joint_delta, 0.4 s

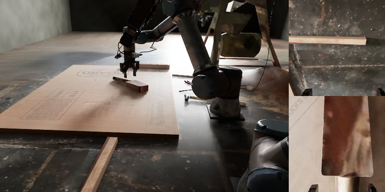R joints 44 -57 87 -119 -90 0, 557 -699 89, -1 0 -100, 71 70 0, 70. L joints 71 -127 111 -103 -82 -16, 374 357 463, 51 -3 -86, 1 100 -2, 88. Camera 276 890 536, 11 -93 -34, -99 -12 1

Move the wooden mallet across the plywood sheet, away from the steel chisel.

R508532532435501506501
